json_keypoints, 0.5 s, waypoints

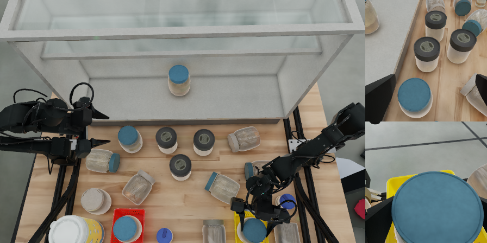R -265 -234 104, -85 19 -49, 21 98 0, 76. L 28 250 266, 13 -78 -61, -99 -17 0, 79. Camera -300 -21 1051, 41 3 -91, 1 -100 -2
{"right": {"points": [-162.9, -256.5, 162.4, -275.4, -280.8, 103.7, -255.1, -187.4, 104.0]}, "left": {"points": [12.2, 343.4, 339.6, -20.8, 241.4, 266.2, 77.2, 258.1, 266.4]}}

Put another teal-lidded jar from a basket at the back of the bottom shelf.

{"right": {"points": [-162.3, -256.9, 181.2, -270.4, -261.4, 122.4, -258.7, -207.7, 122.6]}, "left": {"points": [12.3, 343.5, 339.6, -20.8, 241.5, 266.2, 77.5, 258.2, 266.3]}}
